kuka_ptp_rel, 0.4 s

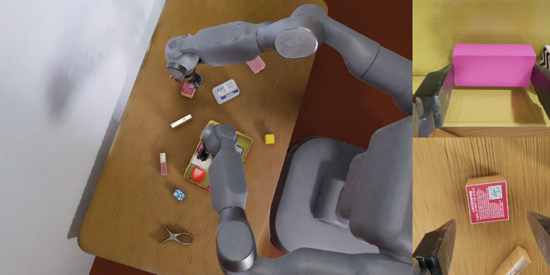R joints -147 -78 59 43 -118 13 56, 636 -199 97, 0 0 -100, -100 3 0, 61. L joints -18 -81 88 -73 30 -21 50, 515 -12 20, 19 -2 -98, 12 99 0, 60. Camera 445 180 1448, 5 -16 -99, -95 -31 0

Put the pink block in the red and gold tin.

R: GRIP(61.6)
L: PTP_REL {A1 0.79, A2 0.43, A3 -1.30, A4 0.16, A5 0.92, A6 -0.59, A7 0.70}
L: GRIP(49.1)
